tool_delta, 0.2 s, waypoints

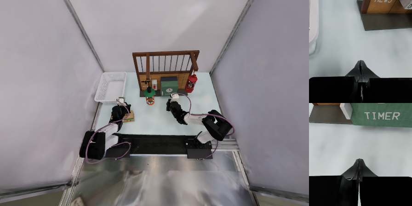R 92 862 496, -27 37 89, 96 19 21, 0. L -233 863 485, 23 27 93, 96 -21 -18, 0. Camera 961, -2 86 50, 100 2 0

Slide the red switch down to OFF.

R529456527500514478500 L554555542463513521500
